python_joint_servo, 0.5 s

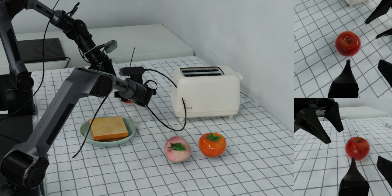R joints 38 141 -105 -84 -43 63, 382 203 73, 7 94 -34, 100 -8 0, 47. L joints 18 82 -42 -47 38 81, 317 294 96, 48 -30 -83, -52 -85 1, 59. Camera 57 -1194 679, 24 88 -40, 96 -26 0
right.servo_j([0.660, 2.469, -1.830, -1.458, -0.753, 1.097])
right.gripper.move(0.047)
left.servo_j([0.307, 1.429, -0.725, -0.820, 0.669, 1.422])
left.gripper.move(0.059)

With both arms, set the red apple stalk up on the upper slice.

right.servo_j([0.663, 2.472, -1.833, -1.458, -0.753, 1.097])
left.servo_j([0.365, 1.740, -1.133, -0.522, 0.973, 1.744])
left.gripper.move(0.060)
